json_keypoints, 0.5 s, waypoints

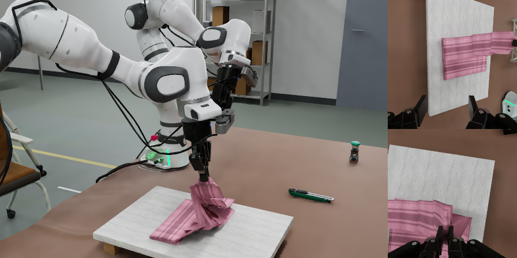R 436 -69 270, 14 3 -99, 17 -99 -1, 11. L 338 242 345, 1 -54 -84, 1 -84 54, 62. Camera 899 -1049 757, -43 85 -31, 89 45 0
{"right": {"points": [418.5, -72.8, 388.7, 433.0, -53.4, 270.1, 438.3, -84.3, 269.8]}, "left": {"points": [337.4, 307.2, 445.5, 338.7, 207.8, 366.8, 337.6, 276.4, 322.5]}}

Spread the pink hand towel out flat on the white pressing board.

{"right": {"points": [371.9, -31.8, 494.4, 428.4, -15.7, 389.2, 430.5, -35.5, 389.2]}, "left": {"points": [337.5, 307.2, 445.4, 338.8, 208.0, 366.6, 337.6, 276.3, 322.5]}}
